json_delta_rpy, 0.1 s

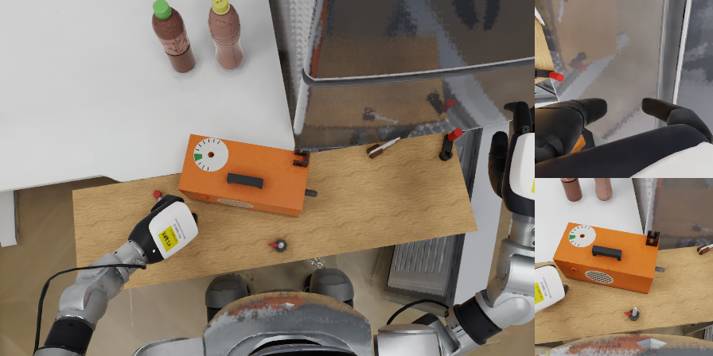R 318 -363 281, 80 -5 -60, 60 1 80, 38, tips -19 96 190, -19 147 198, -18 100 111, -38 101 108, -57 106 101. L 228 222 11, 32 13 -94, 42 -91 2, 15, tips 10 105 187, 12 137 192, 12 102 112, 31 108 109, 50 113 101. Camera 117 22 891, 21 -1 -98, -5 -100 0

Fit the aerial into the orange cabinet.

{"right": {"grip": 0.39}, "left": {"position": {"x": 0.3, "y": 0.4, "z": 0.7}, "rotation": {"roll": 0.1, "pitch": -0.1, "yaw": -0.1}, "grip": 0.08}}
